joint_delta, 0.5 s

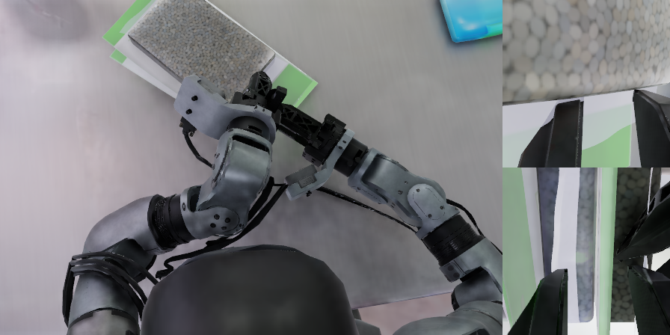R joints -21 -41 24 -3 -56 -22 -9, 306 -51 101, 65 76 -3, 2 2 100, 25. L joints -62 17 -58 -16 -95 -43 83, 337 -31 131, 79 -21 -58, 44 -46 77, 20. Camera 111 6 687, 20 -2 -98, -12 -99 0

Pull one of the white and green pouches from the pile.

R497501500502500500496475 L507496496507506496493499
